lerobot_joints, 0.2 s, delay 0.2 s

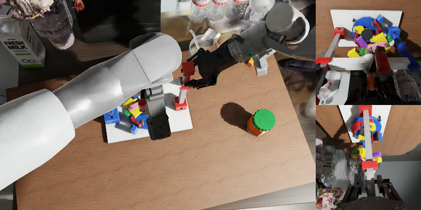R joints 108 49 -127 -83 -111 -3 -54, 470 -126 286, 4 70 -71, -100 5 0, 30. L joints -120 5 123 -82 -12 -18 -62, 476 -19 304, 27 2 -96, -3 100 1, 16. Camera 169 19 1042, 31 -7 -95, -23 -97 0
{"right_j1.pos": 108.1, "right_j2.pos": 48.7, "right_j3.pos": -127.4, "right_j4.pos": -83.3, "right_j5.pos": -110.9, "right_j6.pos": -3.4, "right_j7.pos": -53.6, "right_grip.pos": 42, "left_j1.pos": -120.2, "left_j2.pos": 4.5, "left_j3.pos": 123.0, "left_j4.pos": -81.8, "left_j5.pos": -11.5, "left_j6.pos": -17.6, "left_j7.pos": -62.2, "left_grip.pos": 22}

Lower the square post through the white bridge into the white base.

{"right_j1.pos": 109.5, "right_j2.pos": 50.6, "right_j3.pos": -127.4, "right_j4.pos": -83.3, "right_j5.pos": -111.1, "right_j6.pos": -3.5, "right_j7.pos": -55.7, "right_grip.pos": 43, "left_j1.pos": -120.2, "left_j2.pos": 4.5, "left_j3.pos": 123.0, "left_j4.pos": -81.8, "left_j5.pos": -11.5, "left_j6.pos": -17.7, "left_j7.pos": -62.3, "left_grip.pos": 6}
